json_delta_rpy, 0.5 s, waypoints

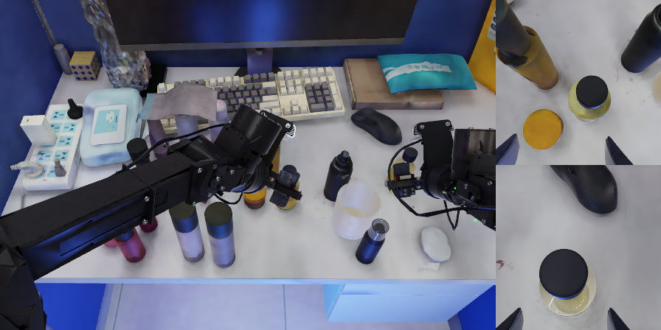R 470 -291 86, 70 14 -70, 19 -98 -1, 57. L 423 -14 129, 55 -32 -77, -50 -87 0, 60. Camera 5 -2 710, 60 3 -80, 4 -100 -1

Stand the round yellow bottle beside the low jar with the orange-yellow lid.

{"right": {"position": {"x": 30.0, "y": 5.4, "z": -25.7}, "rotation": {"roll": -0.4, "pitch": -0.6, "yaw": -0.5}, "grip": 0.20}, "left": {"position": {"x": 3.1, "y": 71.6, "z": 26.6}, "rotation": {"roll": 1.3, "pitch": 1.6, "yaw": 7.9}, "grip": 0.69}}
